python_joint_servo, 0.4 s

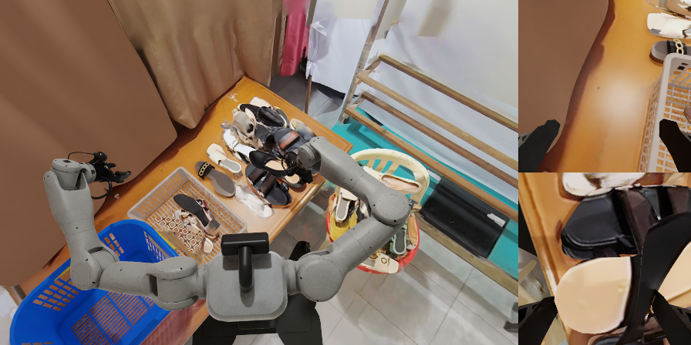R joints 21 -34 -27 -99 17 5 67, 447 -194 212, 12 19 -97, 84 50 20, 71. L joints 59 -17 -86 -70 -7 46 -83, 467 511 300, 51 -28 -81, -48 -88 -1, 82. Camera -119 -45 1349, 46 0 -89, -4 -100 -2
right.servo_j([0.375, -0.593, -0.466, -1.729, 0.289, 0.092, 1.171])
right.gripper.move(0.071)
left.servo_j([1.031, -0.296, -1.501, -1.229, -0.116, 0.797, -1.444])
left.gripper.move(0.082)

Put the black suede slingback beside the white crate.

right.servo_j([0.279, -0.611, -0.418, -1.827, 0.311, 0.139, 1.148])
right.gripper.move(0.031)
